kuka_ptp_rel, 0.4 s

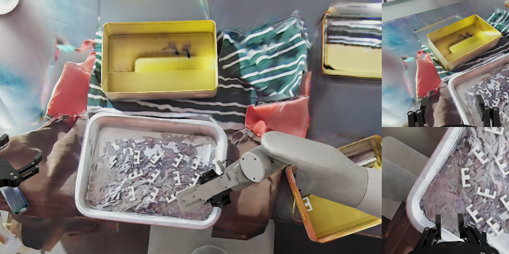R joints 55 30 -83 -111 7 39 64, 219 52 64, -26 40 -88, 84 54 -1, 24. L joints 50 32 -76 -125 -32 45 -68, 265 422 276, 76 -33 -56, -39 -92 1, 71. Camera 186 86 1000, 21 2 -98, 8 -100 0

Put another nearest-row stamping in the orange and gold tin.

R: PTP_REL {A1 2.46, A2 -6.47, A3 -2.90, A4 4.63, A5 2.11, A6 1.11, A7 -1.82}
R: GRIP(23.0)
